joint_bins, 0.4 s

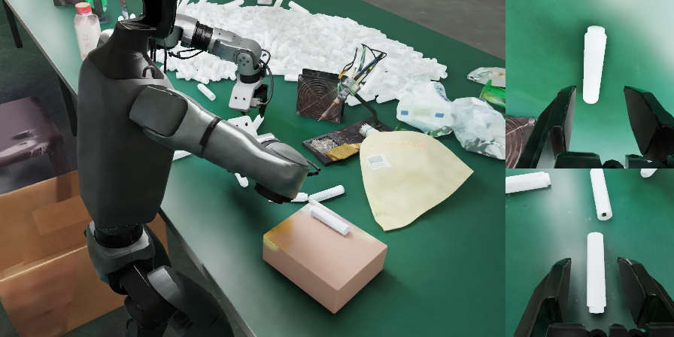R joints -63 -60 77 -28 54 21 7, 201 3 39, 14 74 -66, 98 -20 -1, 40. L joints -90 57 -88 16 10 -9 -70, 331 164 46, 12 10 -99, -65 76 0, 40. Camera -211 -748 693, 40 68 -61, 86 -51 0

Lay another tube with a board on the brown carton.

128 128 128 128 128 128 128 129 128 121 127 132 130 125 129 130
